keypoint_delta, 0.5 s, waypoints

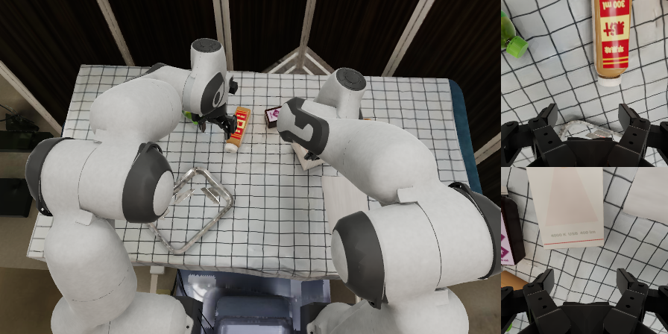R 149 977 486, -19 98 1, 30 7 -95, 73. L -115 1013 546, -2 98 -18, 93 -4 -35, 73. Camera 1133, -1 92 39, 100 1 0

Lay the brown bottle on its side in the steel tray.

R532511542513509492514496482 L571531577499503503485495491
